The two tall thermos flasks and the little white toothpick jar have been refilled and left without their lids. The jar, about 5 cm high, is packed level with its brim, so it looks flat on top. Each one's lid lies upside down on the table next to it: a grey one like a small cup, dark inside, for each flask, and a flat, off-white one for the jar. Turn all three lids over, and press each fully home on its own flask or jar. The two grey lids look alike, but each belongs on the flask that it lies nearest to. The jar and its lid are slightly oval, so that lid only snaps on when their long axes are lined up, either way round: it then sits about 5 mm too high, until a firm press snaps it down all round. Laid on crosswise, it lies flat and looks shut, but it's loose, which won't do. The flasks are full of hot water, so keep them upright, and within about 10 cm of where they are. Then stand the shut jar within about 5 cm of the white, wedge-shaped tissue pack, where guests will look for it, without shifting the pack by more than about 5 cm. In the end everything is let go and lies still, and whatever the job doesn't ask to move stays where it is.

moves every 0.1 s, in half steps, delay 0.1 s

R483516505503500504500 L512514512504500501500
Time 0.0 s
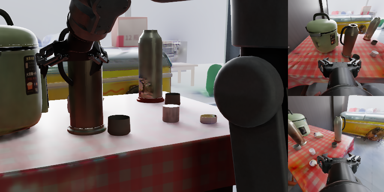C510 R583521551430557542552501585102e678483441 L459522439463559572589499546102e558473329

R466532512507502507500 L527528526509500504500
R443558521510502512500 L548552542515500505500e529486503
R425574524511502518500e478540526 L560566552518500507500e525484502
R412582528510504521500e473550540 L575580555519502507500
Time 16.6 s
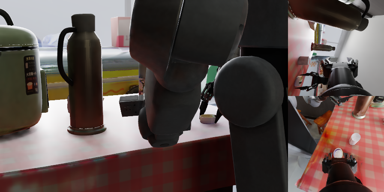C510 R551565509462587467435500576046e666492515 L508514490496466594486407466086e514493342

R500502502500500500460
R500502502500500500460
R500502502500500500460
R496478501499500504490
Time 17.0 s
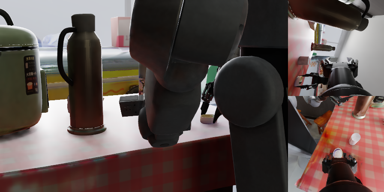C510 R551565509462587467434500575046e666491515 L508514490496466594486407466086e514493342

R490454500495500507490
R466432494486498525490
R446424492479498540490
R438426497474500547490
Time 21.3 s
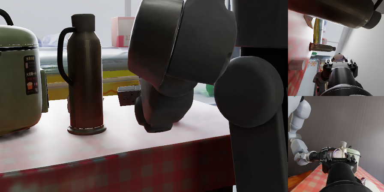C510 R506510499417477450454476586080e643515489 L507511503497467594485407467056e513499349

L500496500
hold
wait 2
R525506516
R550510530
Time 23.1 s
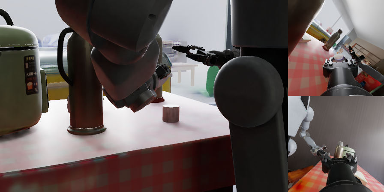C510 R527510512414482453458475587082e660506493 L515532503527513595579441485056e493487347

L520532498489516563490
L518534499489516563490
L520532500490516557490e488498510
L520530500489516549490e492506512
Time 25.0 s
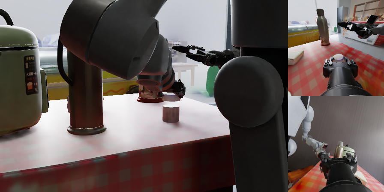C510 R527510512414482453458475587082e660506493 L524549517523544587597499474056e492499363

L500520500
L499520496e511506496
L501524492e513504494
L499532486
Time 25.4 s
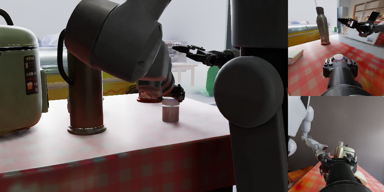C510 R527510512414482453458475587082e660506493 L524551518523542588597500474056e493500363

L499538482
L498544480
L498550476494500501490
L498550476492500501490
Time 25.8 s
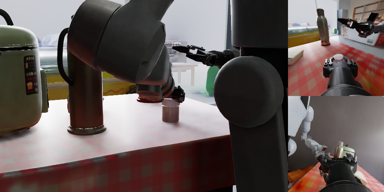C510 R527510512414482453458475587082e660506493 L524551518524539589597501474056e494500363

L498548478490500500490
L499536484488500500490
L501518492490500500490
L499508496492500501490
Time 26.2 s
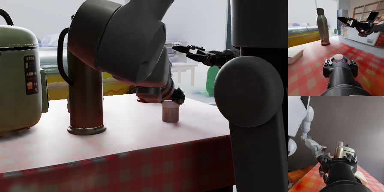C510 R527510512414482453458475587082e660506493 L524552518524541588597500474056e494500363

L500498502494500501490
hold
hold
hold
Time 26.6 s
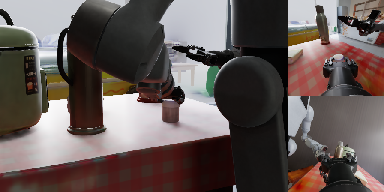C510 R527510512414482453458475587082e660506493 L524552518524544587597500474056e493500364

hold
L494478503500496500490
L487456506500492502490
L456452524505476505490
L426466538507464507490
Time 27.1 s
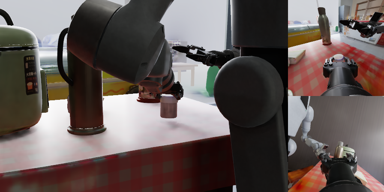C510 R527510512414482453458475587082e660506493 L519547520515544589598502482056e496502365

L409488545507458505490
L397498547507458505490
L390504544504458501490
L386502543502460498490e554540551
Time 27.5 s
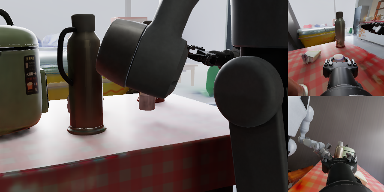C510 R527510512414482453458475587082e660506493 L497545531484540590599505516056e505509372

L382494542501460496490e550538560
L379494536499460494490
L389500528497462494490
L400506522497464494490
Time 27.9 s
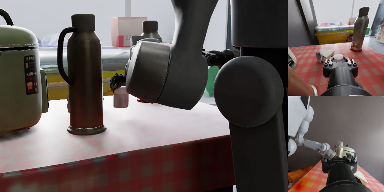C510 R527510512414482453458475587082e660506493 L476544537463541583592502539056e512515382

L435526512497476494490
L458538506497486496490e486500523
L480538500500494498490e472494505
L492524501
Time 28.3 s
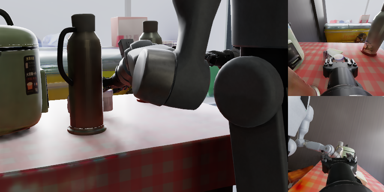C510 R527510512414482453458475587082e660506493 L466550539455544578586500550056e513517389

L500520500
L500516502
L500510502e484496501
L500504502e484496501
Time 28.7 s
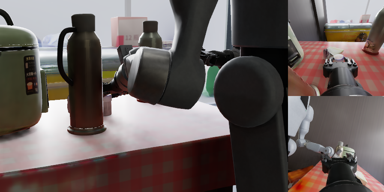C510 R527510512414482453458475587082e660506493 L466552539455543578586499550056e512516389

L500504500
L500504498
L500504498
L500504498
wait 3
L500502500498500500527
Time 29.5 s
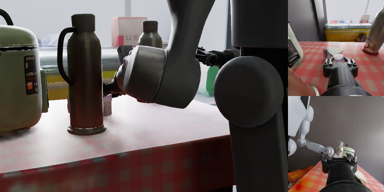C510 R527510512414482453458475587082e660506493 L466552539455543578587500550056e510516389

L500502500498500500527
L500502500500500500524
L500494502502500500508
L500496502
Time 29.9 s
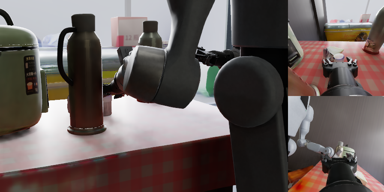C510 R527510512414482453458475587082e660506493 L466553539455544578587500550081e510516389

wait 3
L502476500502498500500
L502456500502496498500
L509430496506494497500
L517414491508494497500e499498494
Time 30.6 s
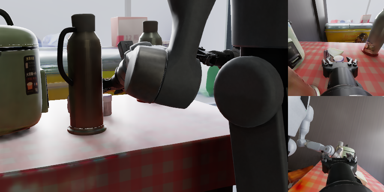C510 R527510512414482453458475587082e660506493 L467544538453543577585498553081e510515387

L533448470504498497500e492492467
L542486450500504502500
L531510446494506503500
L514504455494506503500
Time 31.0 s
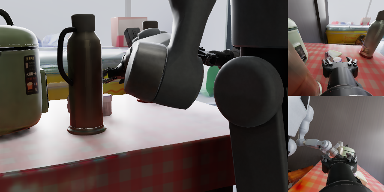C510 R527510512414482453458475587082e660506493 L473541529454544577586499551081e510514381

L502492477
L501498492e486492488
Le489496498
hold
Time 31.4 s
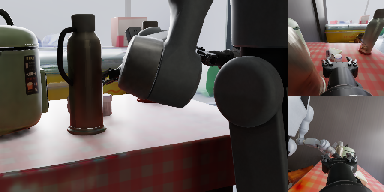C510 R527510512414482453458475587082e660506493 L473540527455544578586500550081e508512377

hold
hold
hold
hold
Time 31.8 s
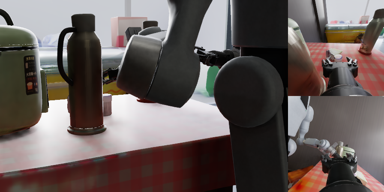C510 R527510512414482453458475587082e660506493 L473540527455544578586500550081e508512377

hold
hold
hold
hold
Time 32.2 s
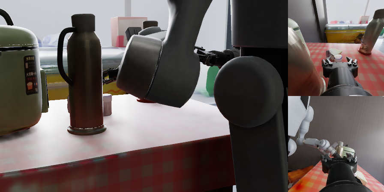C510 R527510512414482453458475587082e660506493 L473540527455544578586500550081e508512377

hold
hold
hold
hold
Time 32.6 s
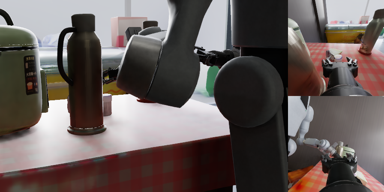C510 R527510512414482453458475587082e660506493 L473540527455544578586500550081e508512377

done
